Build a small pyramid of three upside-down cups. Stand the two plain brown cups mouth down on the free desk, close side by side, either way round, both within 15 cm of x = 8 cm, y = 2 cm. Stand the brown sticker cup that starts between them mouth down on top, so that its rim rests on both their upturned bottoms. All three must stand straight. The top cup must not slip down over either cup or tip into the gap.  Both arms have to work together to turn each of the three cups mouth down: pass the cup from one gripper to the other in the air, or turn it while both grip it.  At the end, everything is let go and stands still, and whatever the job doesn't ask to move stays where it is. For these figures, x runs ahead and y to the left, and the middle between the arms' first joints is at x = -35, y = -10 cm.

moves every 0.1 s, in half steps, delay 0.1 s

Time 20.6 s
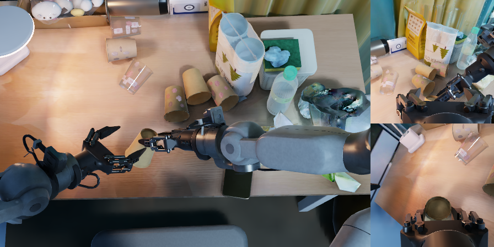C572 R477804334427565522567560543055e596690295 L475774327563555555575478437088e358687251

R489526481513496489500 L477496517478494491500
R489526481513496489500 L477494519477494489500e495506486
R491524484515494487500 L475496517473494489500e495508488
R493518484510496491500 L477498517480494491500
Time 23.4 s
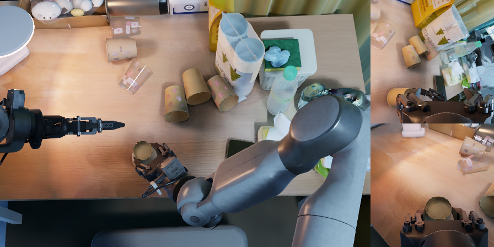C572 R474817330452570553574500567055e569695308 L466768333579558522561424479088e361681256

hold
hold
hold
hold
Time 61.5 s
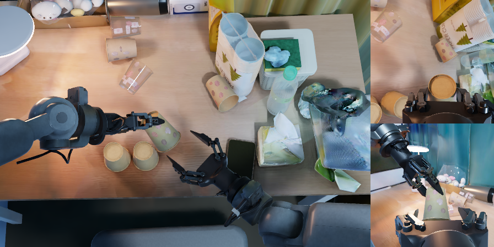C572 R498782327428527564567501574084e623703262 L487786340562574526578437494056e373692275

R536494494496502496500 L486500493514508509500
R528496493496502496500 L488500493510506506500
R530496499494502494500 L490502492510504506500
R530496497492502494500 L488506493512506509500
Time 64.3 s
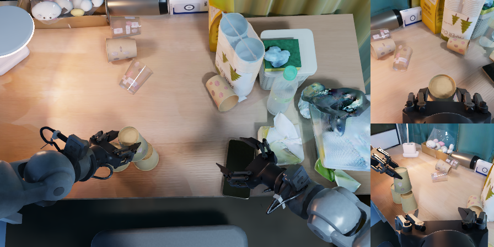C572 R527779321441560554568501574084e633689225 L471792332544573553584489447056e365692265

L492502492508506504500
L494502494506504504500
L496502494506502504500
L496504496508504504500
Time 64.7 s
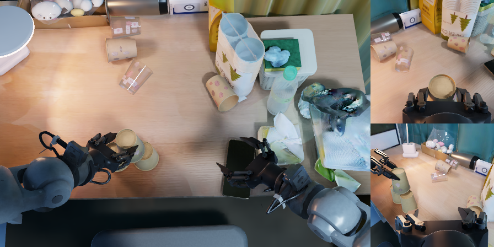C572 R527778322441560554568501573084e633689225 L470793331543572555583494444056e364692264

L494506492508504504500
L492506492506504504500
L496508494
L498508496502502502500
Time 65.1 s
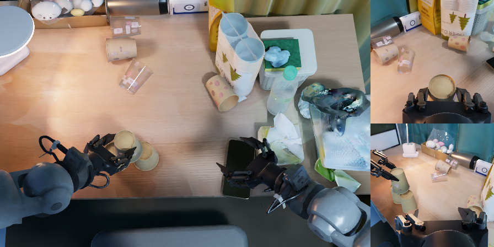C572 R527778322441560554568501573084e633689224 L468794330542570557581499442056e364692263

L498506498
hold
hold
hold
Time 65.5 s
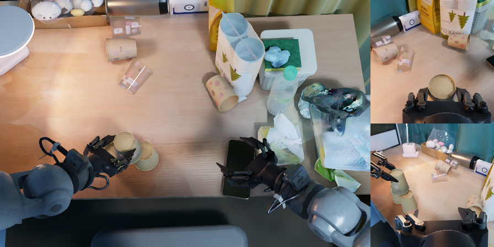C572 R527778322441560554568501573084e633689224 L468795330542570557581500441056e364693263

hold
L500504500
L500508500504500500500
L498510498
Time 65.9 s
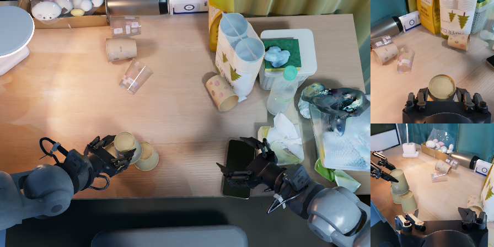C572 R527778322441560554568501573084e633689224 L468795330542570558581501441056e364693264

L498510496
hold
hold
L500500500500500500524
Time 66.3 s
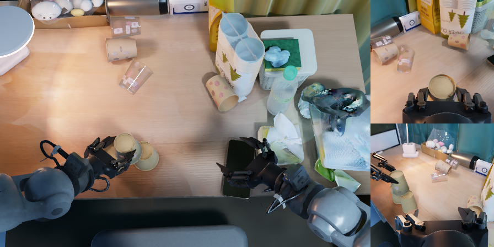C572 R527778322441560554568501573084e633689224 L468796329542569559581501441056e364693264

L500498500500500500524
L496490496500500500518
L494482492500500500505
L489458481
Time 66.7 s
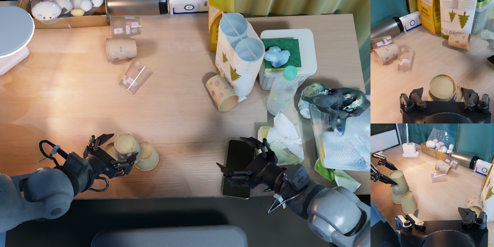C572 R527778322441560554568501573084e633689224 L468796329541569559581501441079e364693262

L483440473
L484418469
L484406465e462486410
L489404471e468494414
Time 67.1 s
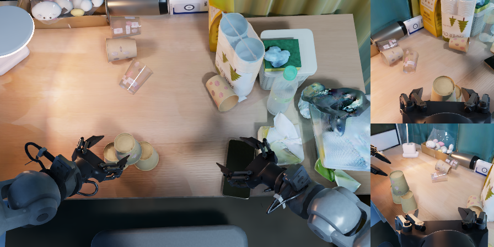C572 R527778322441560554568501573084e633689224 L463784324541570558581502442079e358689252

L495410478
L499434486
L500456492
L502480494
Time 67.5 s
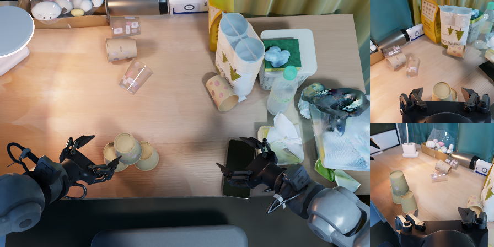C572 R527778322441560554568501573084e633689224 L461769321541570559581501441079e354687239

L504490496
L502496498
hold
hold
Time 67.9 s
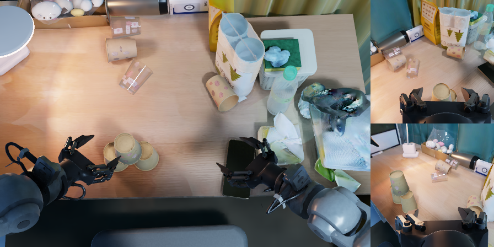C572 R527778322441560554568501573084e633689224 L461768320541570559581501441079e354687238

hold
hold
hold
hold
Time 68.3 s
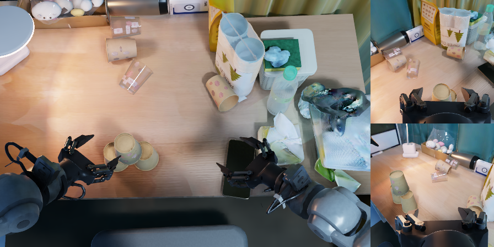C572 R527778322441560554568501573084e633689224 L461768320542569559581501441079e354687238

hold
hold
hold
hold
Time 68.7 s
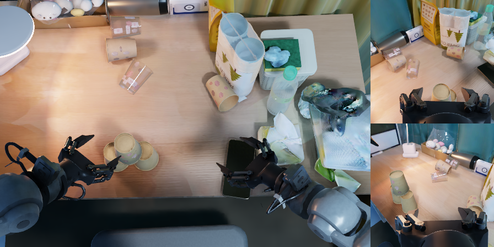C572 R527778322441560554568501573084e633689224 L461767320542569559581501441079e354687238

hold
hold
hold
hold
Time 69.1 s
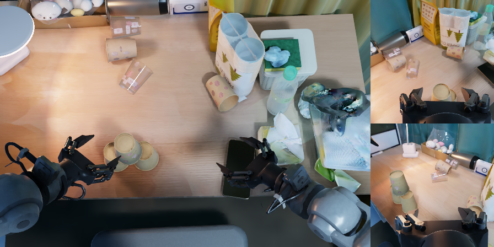C572 R527778322441560554568501573084e633689224 L461767320542569559581501441079e354687238

done
